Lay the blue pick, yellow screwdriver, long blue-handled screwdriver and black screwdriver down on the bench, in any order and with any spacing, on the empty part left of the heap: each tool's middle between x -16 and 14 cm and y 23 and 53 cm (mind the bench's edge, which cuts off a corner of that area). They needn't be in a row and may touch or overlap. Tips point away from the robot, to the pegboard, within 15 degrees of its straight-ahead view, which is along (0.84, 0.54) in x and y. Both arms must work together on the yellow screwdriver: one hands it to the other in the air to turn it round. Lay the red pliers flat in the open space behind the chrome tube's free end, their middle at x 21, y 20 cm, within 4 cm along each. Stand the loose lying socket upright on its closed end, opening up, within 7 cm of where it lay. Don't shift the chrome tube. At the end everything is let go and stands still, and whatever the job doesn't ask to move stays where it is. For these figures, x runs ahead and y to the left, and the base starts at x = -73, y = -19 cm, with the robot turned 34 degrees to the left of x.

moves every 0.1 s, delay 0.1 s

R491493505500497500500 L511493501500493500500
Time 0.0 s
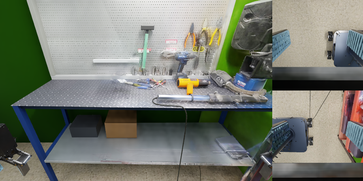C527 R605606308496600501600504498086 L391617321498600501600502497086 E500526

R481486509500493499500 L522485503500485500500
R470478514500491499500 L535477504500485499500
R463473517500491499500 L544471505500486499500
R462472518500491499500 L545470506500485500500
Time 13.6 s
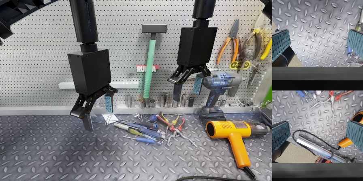C526 R542555347500600499586500551086 L473567333500600500542500591086 E500526

B518501500
B519501499
B519501499
B519501499
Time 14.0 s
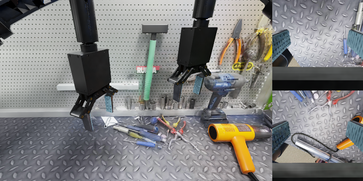C526 R541555345500600499586500551086 L473567330500600500542500591086 E500526

B519501500
B518501500
B518501499
B518501499
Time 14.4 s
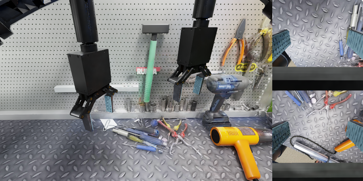C526 R542554344500600499586500551086 L473566330500600500543500590086 E500526

B518501499
B519501500
B519501500
B519501499
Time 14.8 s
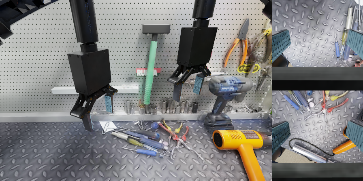C527 R543554341500600499586500551086 L475566328500600500542500591086 E500526

B519501499
B518501499
B513501500
B508501500
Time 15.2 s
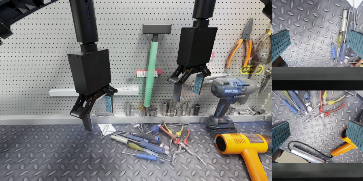C527 R542555344500600499585500552086 L474567329500600500541500591086 E500526

hold
hold
hold
hold
E500644
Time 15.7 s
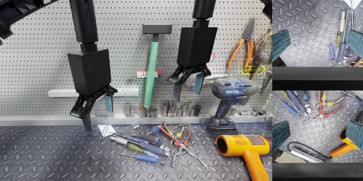C527 R542555343500600499585500552086 L474567328500600500541500591086 E500533

E500644
E500597
E500527
hold
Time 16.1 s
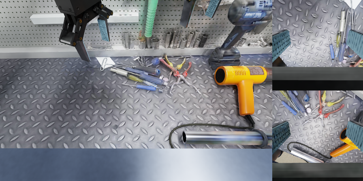C555 R541547340500600499585500552086 L473559325500600500541500591086 E500555

hold
R500503502
R501510505
R502519509501500499500
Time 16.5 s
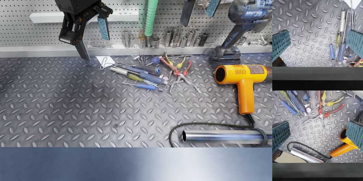C555 R541549340500600500585500552086 L473559325500600500541500591086 E500555

R503527513
R503535513500500499500
R503541510500499499500
R503544507
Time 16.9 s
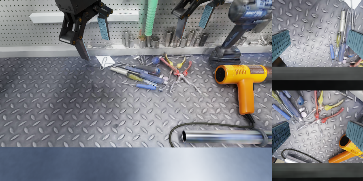C555 R542563345502600501585498553086 L473559325500600500542500591086 E500555

R502546503
R500545498499498500500
R500541495499498501500
R499535493499499502500
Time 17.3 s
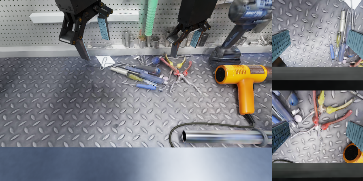C555 R542582345501600500584499554085 L473559325500600500542500591086 E500555

R500526493
R500515495
R500506498
hold
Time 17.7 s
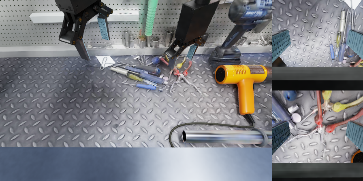C555 R542589343500600500584500555085 L473559325500600500542500591086 E500555

hold
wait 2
L510510503500498500500
L534534510500492501500
L558561512500487501500
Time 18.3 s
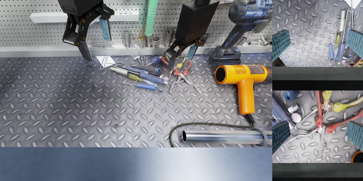C555 R542589343500600500584500554085 L479565327500600500536501593086 E500555

L570576505500486500500
L564571496500489500500
L544548493500493500500
L517519495
